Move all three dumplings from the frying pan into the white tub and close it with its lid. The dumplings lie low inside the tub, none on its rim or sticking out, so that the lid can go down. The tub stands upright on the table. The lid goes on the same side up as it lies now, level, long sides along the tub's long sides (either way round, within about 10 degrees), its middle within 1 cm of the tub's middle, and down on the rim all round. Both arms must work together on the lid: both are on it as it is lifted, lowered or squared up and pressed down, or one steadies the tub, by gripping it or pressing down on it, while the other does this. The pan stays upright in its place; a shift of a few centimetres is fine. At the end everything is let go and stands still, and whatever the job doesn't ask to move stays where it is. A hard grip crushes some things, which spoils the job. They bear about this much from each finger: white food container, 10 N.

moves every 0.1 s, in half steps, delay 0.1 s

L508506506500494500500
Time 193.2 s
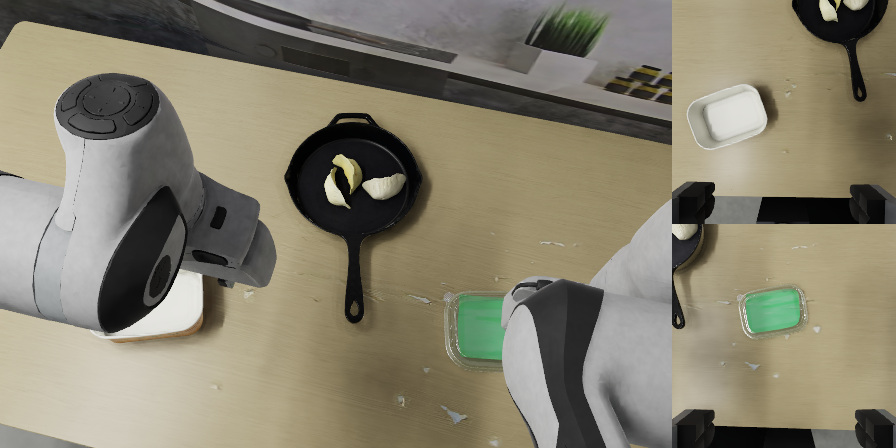C564 R565664292499600498598501480079e544577180 L460664314498600498597501476078e435577204

L516512515500488500500
L537530537500472500495
L551540552500458500495
L569554569500446502494
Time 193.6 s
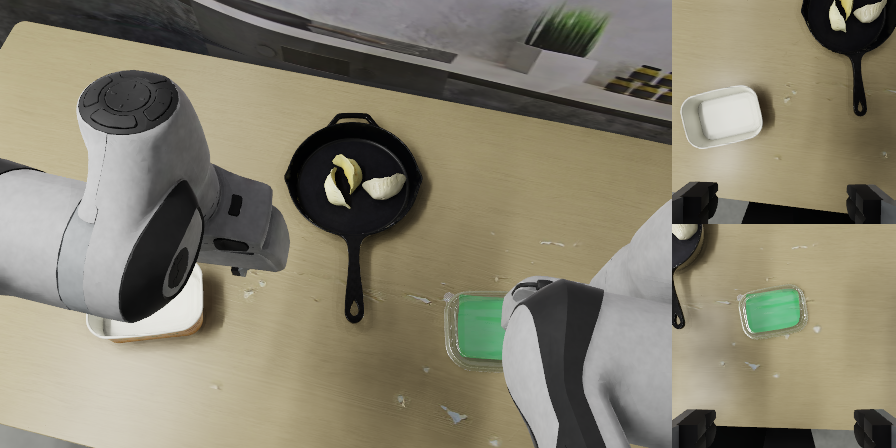C564 R565664292499600498598501480078e544577180 L465668318499600498600501491072e438575211

L577560577500438502500
L582564582500436500493
L580564582500436500500
L578560581502436502493
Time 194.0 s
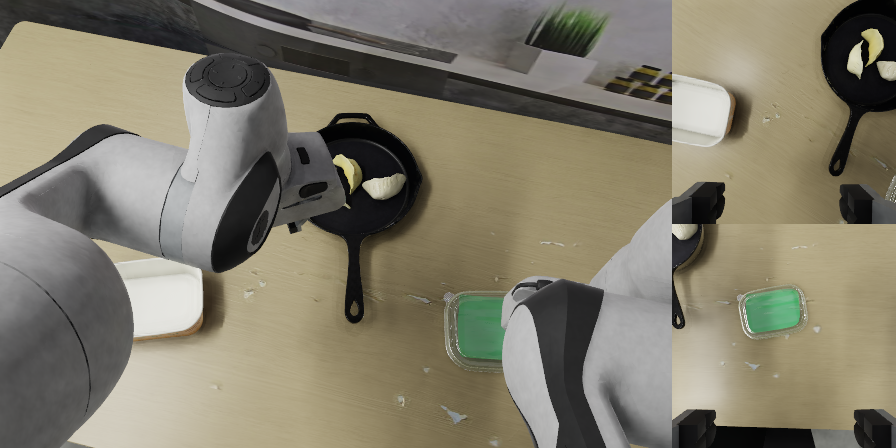C564 R565664292499600498598501480078e544577180 L480681333500600497593501536064e446571236

L579560579502436502500
L579562579500436502493
L578564581500436502500
L580562582500436502493
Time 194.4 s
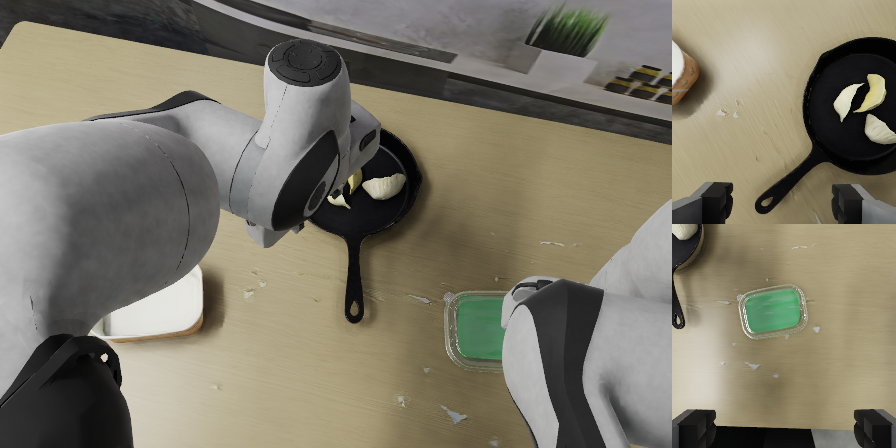C564 R565664292499600498598501480078e544577180 L494692347501600498570501571057e451574259

L582562580502436502500
L578562581502436502489
L578562583502436502490
L572556572500446502500
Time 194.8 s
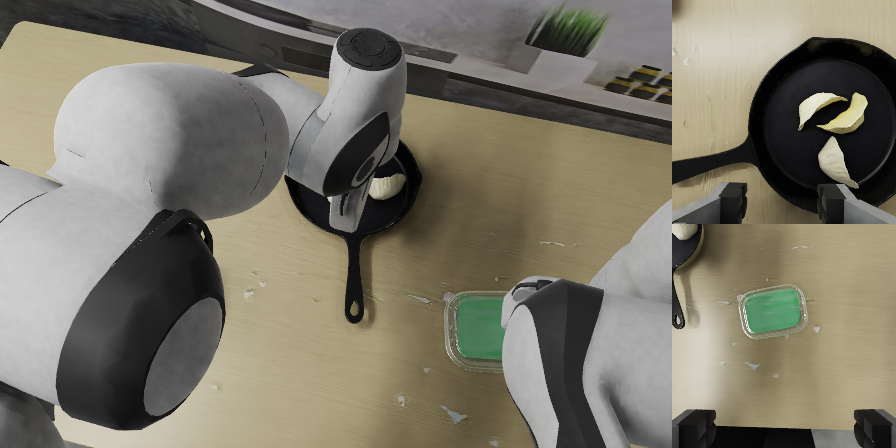C564 R565664292499600498598501480078e544577180 L512707365501600499523500597039e460588282

L559548563500454502500
L538528541500468502500
L524516525500480500500
L508506508498490500500
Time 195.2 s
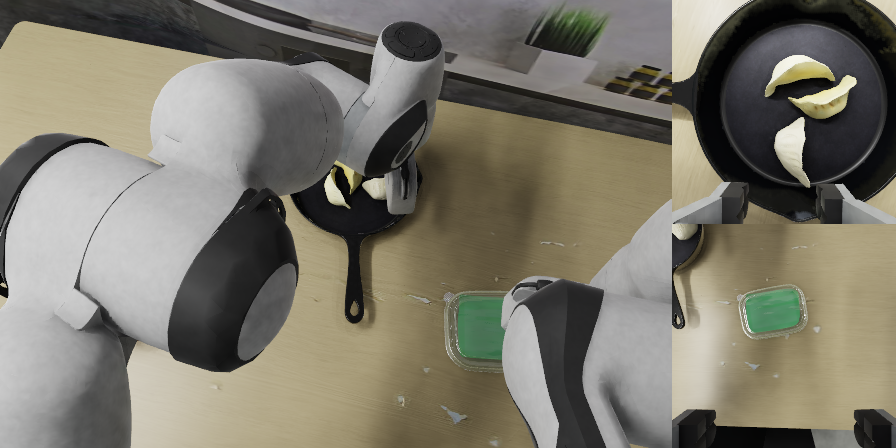C564 R565664292499600498598501480078e544577180 L523715376500600500494500600039e468599292

L503502503
hold
hold
hold
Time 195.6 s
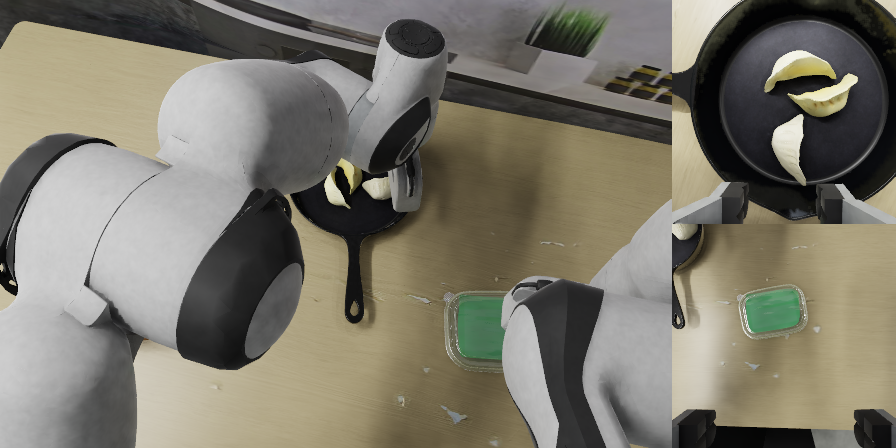C564 R565664292499600498598501480078e544577180 L523716376500600500491500600039e469600293

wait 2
L494512501
L488520501500502500500
L484546502
L486562501
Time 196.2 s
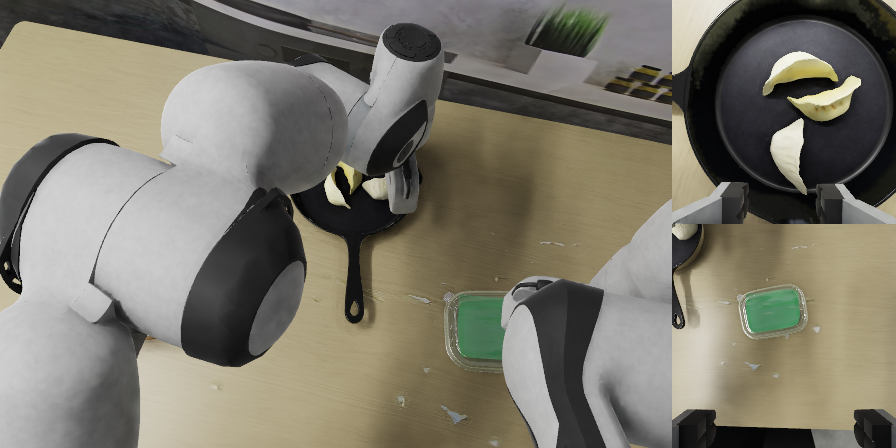C564 R565664292499600498598501480078e544577180 L522719376500600499491501600039e469602294

L492564500
L498552502
L500530502
L500524502
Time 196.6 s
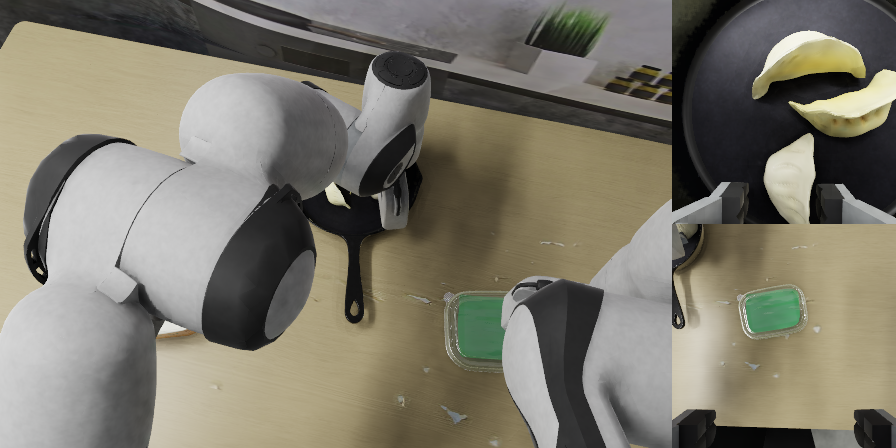C564 R565664292499600498598501480078e544577180 L520730376500600499492501600039e470607298

L500512502502502500495
L500504502502502500495
L500498502500502500495
L498498500500500502495
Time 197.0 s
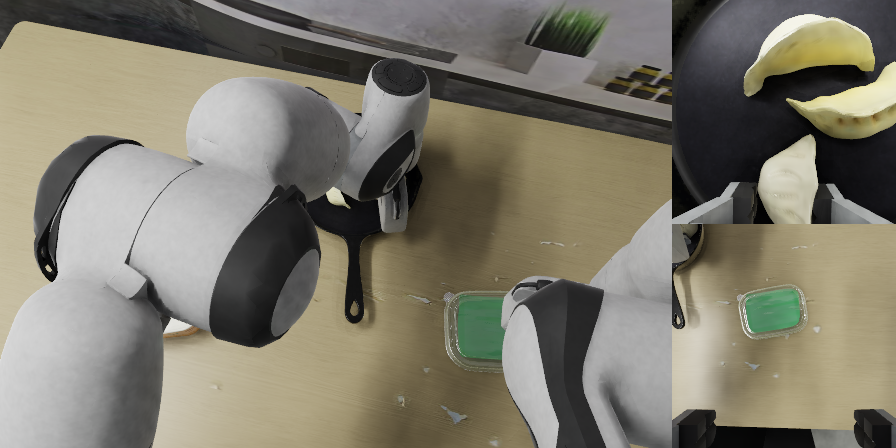C564 R565664292499600498598501480078e544577180 L520733376500600500492500600031e471609299

L500498500500500500495
L500498500500500500495
L500498498500500500495
L500500498500500500495
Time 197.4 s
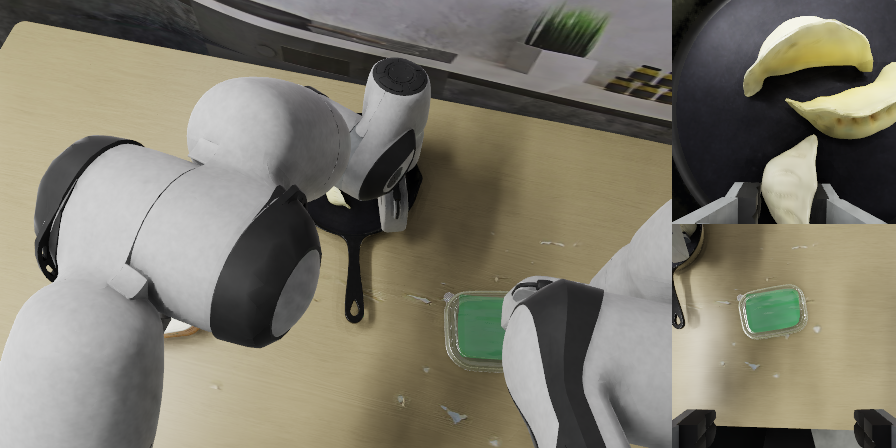C564 R565664292499600498598501480078e544577180 L520733377500600500492500600024e471609299

L500500498500500500495
L500486500500500500508
L500472500
L495434497
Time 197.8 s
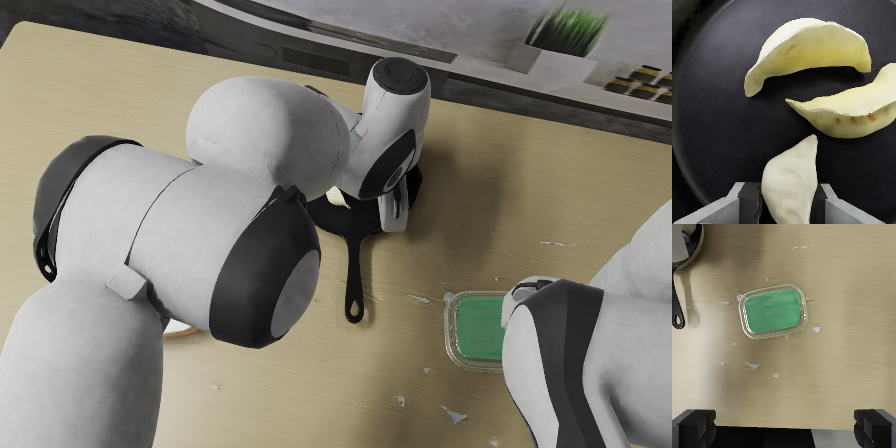C564 R565664292499600498598501480078e544577180 L520731377500600500492500600023e471607298

L492410494
L459406472500520498500
L429422450502542498500
L394466431502554498500
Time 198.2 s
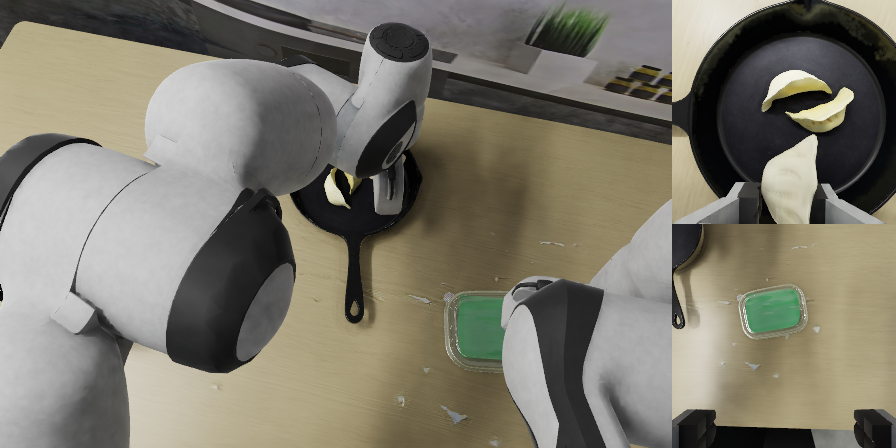C564 R565664292499600498598501480078e544577180 L516714374500600500503500600023e466597290

L387490427503558497500
L389504425503560495500
L389502426503560495500
L385496427503560495500
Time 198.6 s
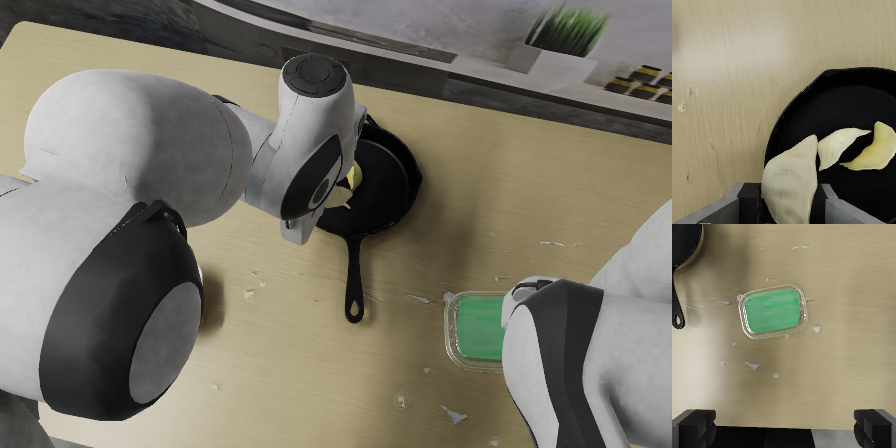C564 R565664292499600498598501480078e544577180 L496712361502600501540498592023e455585281

L390496428503560495500
L389498426503560495500
L389498426503560495500
L389496426503558495500
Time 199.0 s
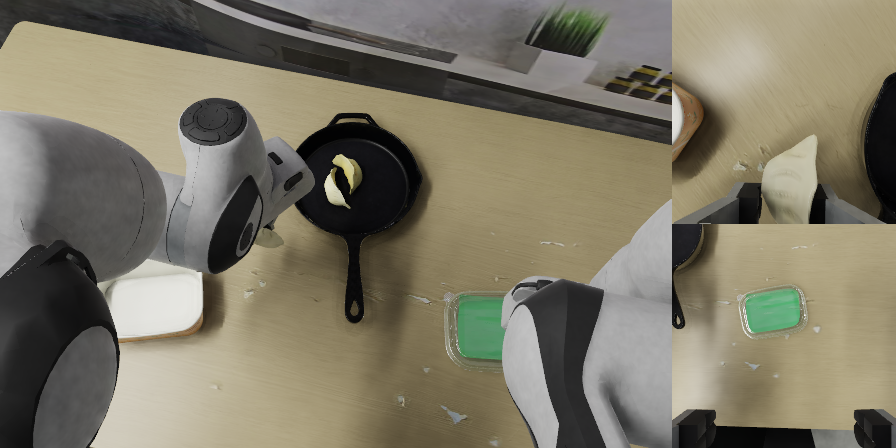C564 R565664292499600498598501480078e544577180 L472711346504600502576496565023e446577269

L389496426503560495500
L397496433503556497500
L404496439503552497500
L434498460503534497500
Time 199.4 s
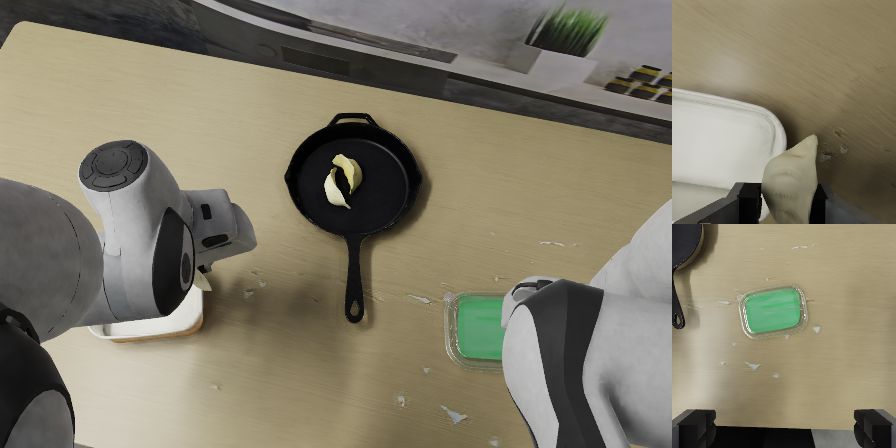C564 R565664292499600498598501480078e544577180 L448711331507600501597493523023e443573256

L464498477502518498500
L493500495502508498500
hold
hold
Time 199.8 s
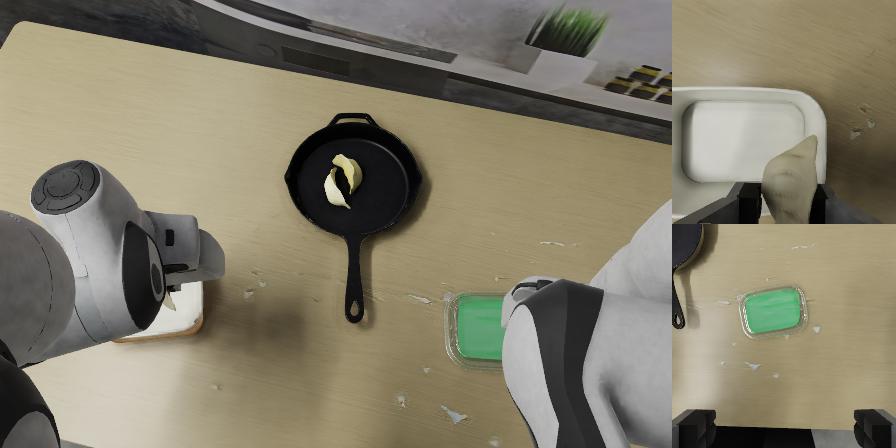C564 R565664292499600498598501480078e544577180 L441710326509600501599491511023e443572252

hold
hold
hold
L501508506500500498500
L502516510501500494500
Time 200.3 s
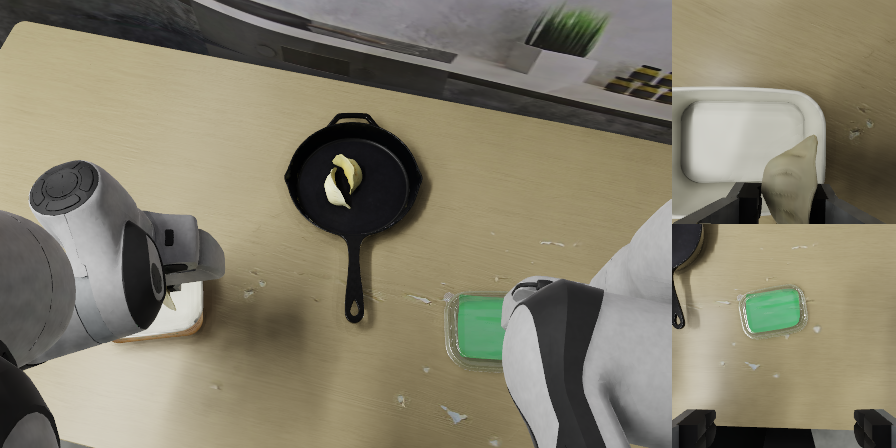C564 R565664292499600498598501480078e544577180 L441710326509600501599491511023e443572253

L504538520501500487500
L505554523503500485500
L504566518502500489500
L502568510
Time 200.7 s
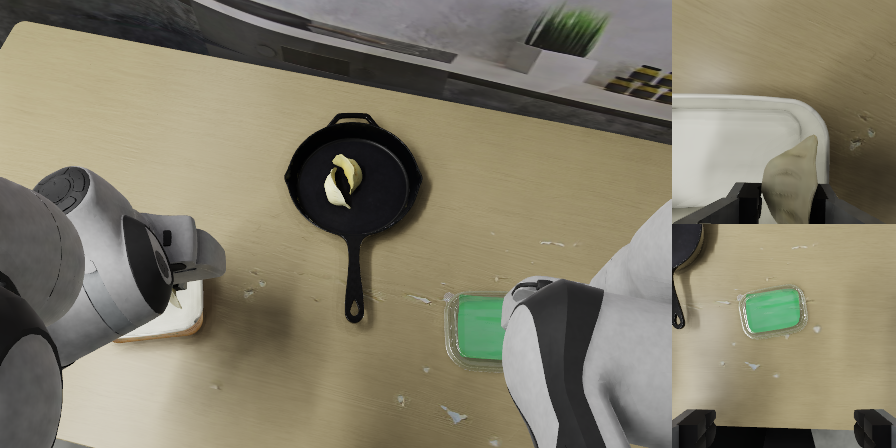C564 R565664292499600498598501480078e544577180 L442718329516599502598484511023e440575263

L501556504
L501544504
L501530504
L500524502
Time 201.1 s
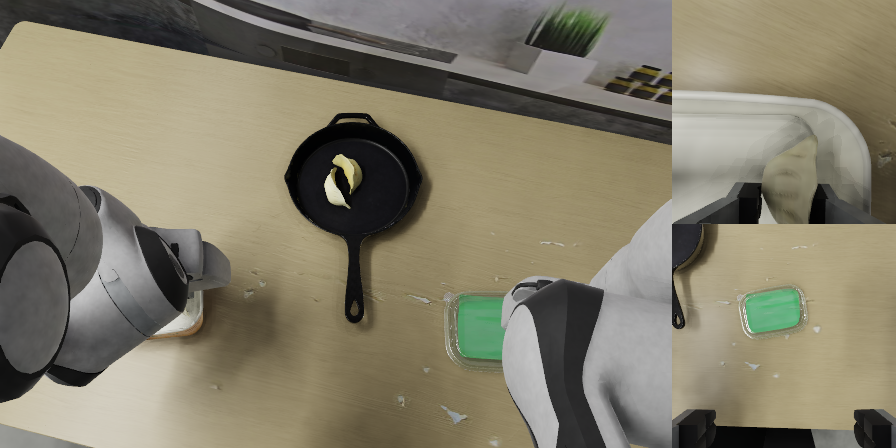C564 R565664292499600498598501480078e544577180 L442729330517599502598483511023e437581276

L500514502500500500514
L500504502500500500509
L500500502500500500505
hold
